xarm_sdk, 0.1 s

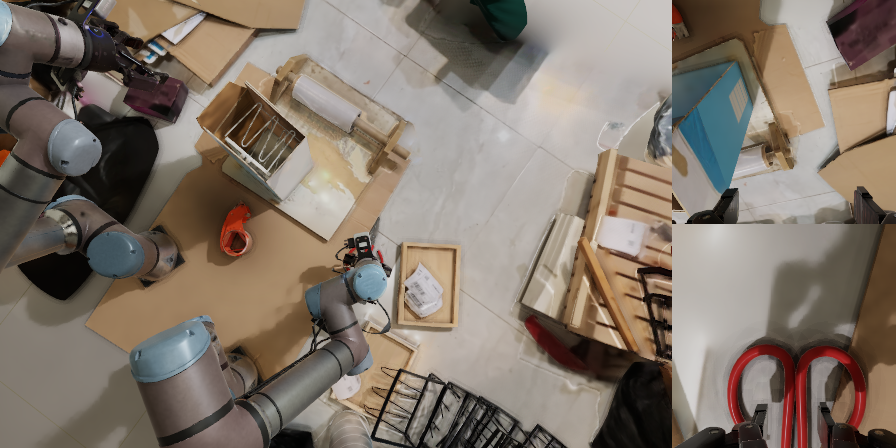R 526 -159 28, 14 10 -98, -60 80 0, 42. L 372 450 427, 49 1 -87, -3 100 0, 88. Camera 453 -96 1204, 5 7 -100, 82 -57 0
right.set_servo_cartesian([526.3, -158.9, 27.9, -179.9, 10.0, -142.8])
right.set_gripper_position(403)
left.set_servo_cartesian([372.3, 450.4, 427.0, -179.8, 29.2, -178.4])
left.set_gripper_position(850)

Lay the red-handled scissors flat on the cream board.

right.set_servo_cartesian([525.2, -157.0, 21.9, -180.0, 9.8, -142.8])
